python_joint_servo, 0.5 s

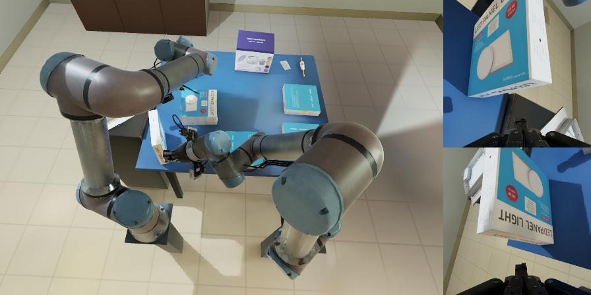R joints 134 -78 133 -183 -67 224, 221 243 142, 13 67 -73, 21 -74 -65, 0. L joints 69 -66 92 -75 -72 -49, 486 350 142, -46 51 -73, -20 74 64, 0. Camera -189 28 986, 49 1 -87, 5 -100 2
right.servo_j([2.343, -1.362, 2.325, -3.196, -1.176, 3.910])
right.gripper.move(0.000)
left.servo_j([1.209, -1.158, 1.603, -1.313, -1.261, -0.852])
left.gripper.move(0.000)

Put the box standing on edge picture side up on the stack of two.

right.servo_j([2.375, -1.311, 2.290, -3.221, -1.195, 3.938])
left.servo_j([1.207, -1.150, 1.616, -1.332, -1.265, -0.854])
